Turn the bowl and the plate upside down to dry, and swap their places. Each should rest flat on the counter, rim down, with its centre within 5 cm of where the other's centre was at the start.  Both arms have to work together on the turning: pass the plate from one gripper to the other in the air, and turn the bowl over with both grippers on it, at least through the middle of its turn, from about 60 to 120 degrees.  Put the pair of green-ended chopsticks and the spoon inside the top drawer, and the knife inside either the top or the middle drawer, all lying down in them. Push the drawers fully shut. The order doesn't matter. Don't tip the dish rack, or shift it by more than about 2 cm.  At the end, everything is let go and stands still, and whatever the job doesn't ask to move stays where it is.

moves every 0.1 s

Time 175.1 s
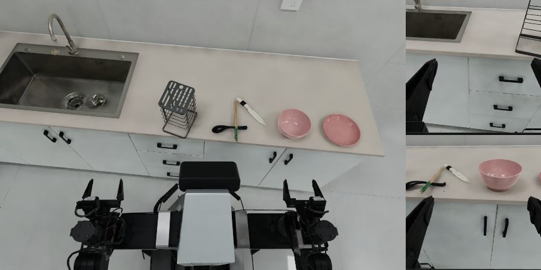C562 R590701313499501600600503501093 L423700311499500600600499501093

R500490505495499502500 L499496506496500493500
R499480511490498504500 L499493513492499485500
R497476518486498505500 L501491519490500483500
R497478523485498505500 L500492521490499484500
R498482527484499504500 L501494524489498484500
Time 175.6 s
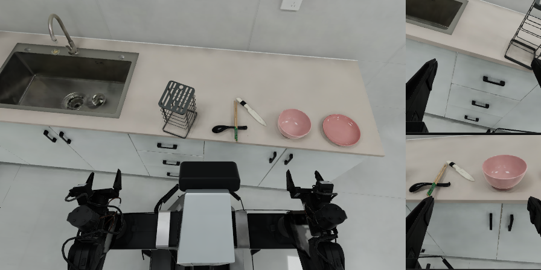C562 R589691319496517599599511502093 L422696318499512599596473504093

R493485530484497503500 L504495526489498484500
R492488531484499503500 L502499529489495484500
R486491530484497502500 L508501530489497484500
R479495527484496501463 L521505531489502484500
R480499525484499501463 L512507532489495485500
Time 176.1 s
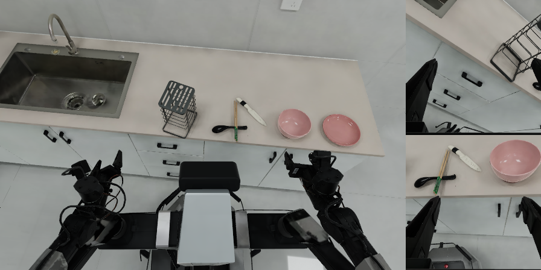C562 R585685332494541591599516499071 L424695332497528596582445518093

R472505523484497500477 L516512527489496486500
R472509521484498499495 L515516522488495486500
R469515522485498498500 L519521515489495487460
R471518523487499497500 L519524509490493488460
R480516516491498497500 L516519504493497493460
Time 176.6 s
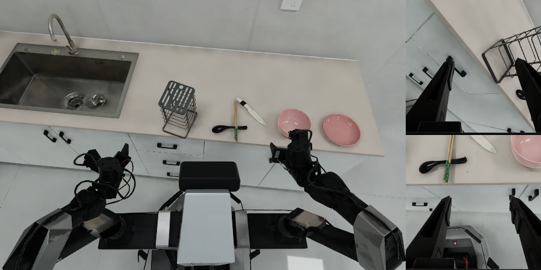C562 R572689342494560580599515497057 L431703341496544590562431537054

R483516518493499498500 L516521504493497494474
R482517523493500499500 L518527505493494491486
R483517522493500498500 L518528504493496494500
R485518522493500498500 L517530505493496495500
R485517524494500499500 L518531508494494494500
